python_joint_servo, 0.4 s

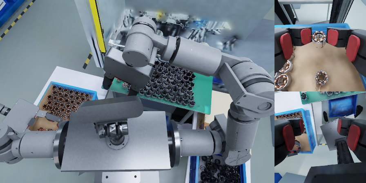R joints 63 106 -8 -59 -28 -87 -81, 349 20 477, 9 21 -97, -38 -90 -23, 106. L joints 19 0 2 -93 -139 92 117, 192 386 212, -29 -76 -59, -92 38 -4, 11. Torso joints 553. Base. Head 7 48. Camera -23 -49 1216, 45 -3 -89, -2 -100 2
right.servo_j([1.097, 1.843, -0.134, -1.036, -0.483, -1.516, -1.411])
right.gripper.move(0.106)
left.servo_j([0.327, -0.006, 0.030, -1.617, -2.434, 1.601, 2.047])
left.gripper.move(0.011)
torso.move(0.553)
base.move(0.000, 0.000, 0.000)
head.move(0.121, 0.836)

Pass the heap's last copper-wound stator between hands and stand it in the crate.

left.servo_j([0.417, 0.094, 0.186, -1.509, -2.449, 1.449, 2.236])
left.gripper.move(0.002)
head.move(0.120, 0.835)
